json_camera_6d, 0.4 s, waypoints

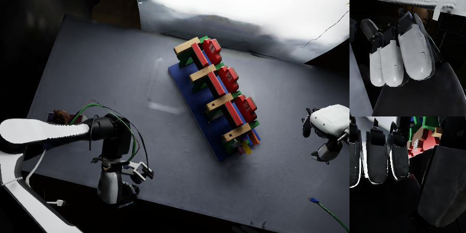R 371 74 790, -55 48 69, 16 86 -48, 44, tips 43 108 72, 47 38 78, 26 78 11, 41 75 -2, 54 74 -18. L -128 234 913, 10 30 95, -39 89 -24, 46, tips 38 -106 77, 39 -34 80, 23 -72 15, 36 -75 1, 52 -72 -12. Camera 985, 0 -24 -97
{"right": {"position": [0.371, 0.074, 0.790], "rotation": [0.821, 0.156, 0.550, 0.155, 0.865, -0.477], "gripper": 0.044, "thumb": [0.043, 0.108, 0.072], "index": [0.047, 0.038, 0.078], "middle": [0.026, 0.078, 0.011], "ring": [0.041, 0.075, -0.002], "little": [0.054, 0.074, -0.018]}, "left": {"position": [-0.128, 0.234, 0.913], "rotation": [0.917, 0.342, -0.205, -0.385, 0.892, -0.237], "gripper": 0.046, "thumb": [0.038, -0.106, 0.077], "index": [0.039, -0.034, 0.080], "middle": [0.023, -0.072, 0.015], "ring": [0.036, -0.075, 0.001], "little": [0.052, -0.072, -0.012]}}

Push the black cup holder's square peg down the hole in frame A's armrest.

{"right": {"position": [0.370, 0.074, 0.790], "rotation": [0.820, 0.155, 0.551, 0.158, 0.864, -0.478], "gripper": 0.050, "thumb": [0.043, 0.108, 0.072], "index": [0.047, 0.039, 0.078], "middle": [0.026, 0.078, 0.011], "ring": [0.041, 0.075, -0.002], "little": [0.054, 0.074, -0.018]}, "left": {"position": [-0.128, 0.236, 0.920], "rotation": [0.918, 0.341, -0.202, -0.384, 0.892, -0.238], "gripper": 0.051, "thumb": [0.038, -0.106, 0.077], "index": [0.039, -0.035, 0.080], "middle": [0.023, -0.072, 0.015], "ring": [0.036, -0.075, 0.001], "little": [0.052, -0.072, -0.012]}}
